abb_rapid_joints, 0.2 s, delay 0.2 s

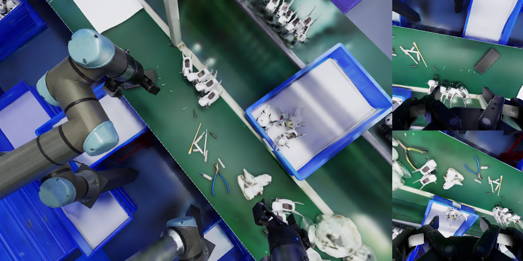R joints 44 -126 112 -96 -71 -42, 377 -372 405, 46 1 -89, -1 100 0, 87. L joints 63 -94 96 -106 -86 -15, 534 194 341, 24 -4 -97, 19 98 1, 88. Camera 376 -88 1014, 13 6 -99, 51 -86 1
T_ROB_R: MoveAbsJ [44.2,-126.0,111.8,-96.2,-70.6,-41.8], vmax, fine, tool0;
T_ROB_R: g_MoveTo 87.3;
T_ROB_L: MoveAbsJ [62.5,-93.7,95.6,-105.9,-86.4,-15.4], vmax, fine, tool0;
T_ROB_L: g_MoveTo 87.6;

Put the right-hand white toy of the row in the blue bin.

T_ROB_L: MoveAbsJ [55.8,-70.8,83.9,-107.2,-89.3,-16.8], vmax, fine, tool0;
